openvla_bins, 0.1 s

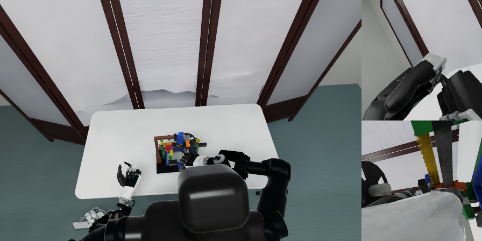R 4 145 1151, -61 -72 32, -27 57 77, 22, tips -18 141 185, -14 179 189, -25 143 149, -46 148 144, -68 151 138. L -295 222 1085, -60 -79 14, 57 -30 76, 25, tips 45 118 189, 45 183 194, 49 130 149, 69 134 140, 89 138 129. Camera 1182, -1 -57 -82

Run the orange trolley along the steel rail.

127 127 128 128 128 128 76 128 128 128 128 128 128 128 128 128 128 128 128 128 128 128 128 128 128 128 128 128 80 128 128 128 128 128 128 128 128 128 128 128 128 128 128 128
